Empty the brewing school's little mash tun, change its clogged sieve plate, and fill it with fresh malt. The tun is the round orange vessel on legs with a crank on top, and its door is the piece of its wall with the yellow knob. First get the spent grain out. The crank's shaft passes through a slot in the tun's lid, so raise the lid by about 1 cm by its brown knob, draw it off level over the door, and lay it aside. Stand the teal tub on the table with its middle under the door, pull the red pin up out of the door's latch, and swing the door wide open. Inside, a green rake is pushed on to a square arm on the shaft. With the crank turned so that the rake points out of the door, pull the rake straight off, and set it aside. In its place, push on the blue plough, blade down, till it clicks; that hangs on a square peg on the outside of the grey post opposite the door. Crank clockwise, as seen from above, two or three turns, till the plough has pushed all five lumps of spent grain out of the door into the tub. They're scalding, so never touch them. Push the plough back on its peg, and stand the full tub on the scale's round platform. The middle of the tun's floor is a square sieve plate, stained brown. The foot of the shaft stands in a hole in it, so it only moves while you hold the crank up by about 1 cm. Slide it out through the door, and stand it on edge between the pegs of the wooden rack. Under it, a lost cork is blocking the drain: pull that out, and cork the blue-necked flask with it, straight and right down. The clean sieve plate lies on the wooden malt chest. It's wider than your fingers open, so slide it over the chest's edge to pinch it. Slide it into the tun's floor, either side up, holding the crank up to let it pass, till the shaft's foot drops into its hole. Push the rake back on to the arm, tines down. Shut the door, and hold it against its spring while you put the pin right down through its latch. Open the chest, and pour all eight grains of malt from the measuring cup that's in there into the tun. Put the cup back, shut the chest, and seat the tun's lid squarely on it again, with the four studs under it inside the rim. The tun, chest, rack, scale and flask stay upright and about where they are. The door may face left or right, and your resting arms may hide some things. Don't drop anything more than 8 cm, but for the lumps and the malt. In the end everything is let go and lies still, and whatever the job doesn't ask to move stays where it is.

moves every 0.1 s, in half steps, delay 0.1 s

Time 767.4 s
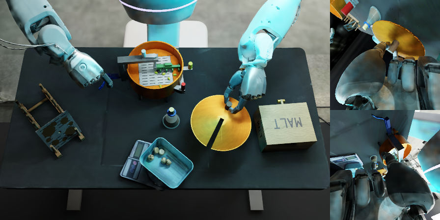C565 R445757393521597511447501585035e370689465 L553769382442578477539503408016e612696477

L496428586498556500490
L486446596498562500490
L480468600500564500490
L476486600500564500490
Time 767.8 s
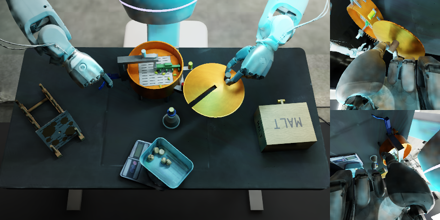C565 R445757393521597511447501585035e370689465 L549757404438578506493502400016e615691492

L472498595500560500490
L472504589498558500490
L481508568500544500490
L485508546500528500490
